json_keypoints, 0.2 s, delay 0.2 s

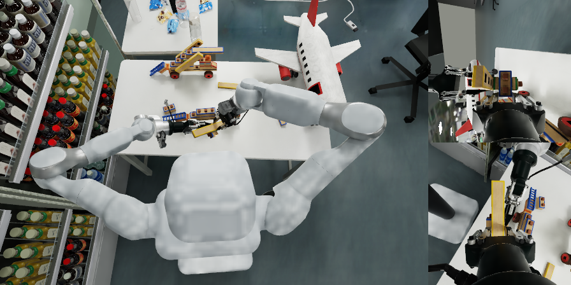R 392 -52 205, -1 39 -92, 92 37 14, 31. L 412 -17 166, 14 -92 -37, -3 37 -93, 31. Camera -27 -25 1216, 32 -1 -95, -6 -100 -1
{"right": {"points": [393.6, -98.1, 315.3, 368.3, -61.2, 201.1, 415.3, -42.2, 208.3]}, "left": {"points": [395.9, 93.6, 210.3, 411.5, -7.6, 142.6, 412.8, -26.3, 190.3]}}

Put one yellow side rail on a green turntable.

{"right": {"points": [392.8, -98.1, 314.6, 382.1, -56.3, 202.2, 399.3, -46.8, 205.8]}, "left": {"points": [396.1, 93.4, 210.9, 412.1, -13.4, 157.5, 412.6, -20.7, 176.1]}}
